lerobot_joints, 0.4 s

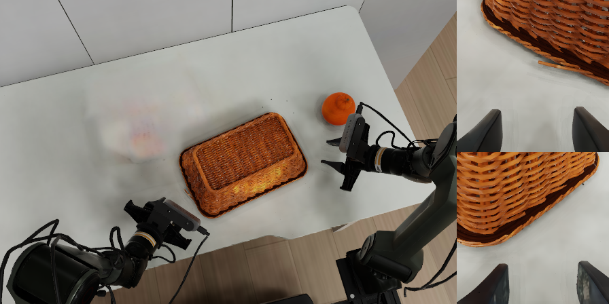R joints -39 110 -27 -94 -49 -2, 270 -320 47, 53 52 -67, 80 -57 18, 44. L joints -41 109 -18 -6 -44 18, 249 87 42, 56 -45 -69, -74 -65 -17, 44. Camera 23 12 1013, 31 -9 -95, -28 -96 0
{"right_j1.pos": -39.0, "right_j2.pos": 110.2, "right_j3.pos": -26.6, "right_j4.pos": -94.1, "right_j5.pos": -48.6, "right_j6.pos": -1.8, "right_grip.pos": 44, "left_j1.pos": -41.1, "left_j2.pos": 108.9, "left_j3.pos": -17.9, "left_j4.pos": -6.2, "left_j5.pos": -43.8, "left_j6.pos": 18.1, "left_grip.pos": 44}

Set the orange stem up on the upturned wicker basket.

{"right_j1.pos": -39.1, "right_j2.pos": 109.7, "right_j3.pos": -26.3, "right_j4.pos": -92.9, "right_j5.pos": -49.6, "right_j6.pos": -5.3, "right_grip.pos": 44, "left_j1.pos": -41.0, "left_j2.pos": 108.2, "left_j3.pos": -18.1, "left_j4.pos": -5.6, "left_j5.pos": -45.5, "left_j6.pos": 21.0, "left_grip.pos": 44}
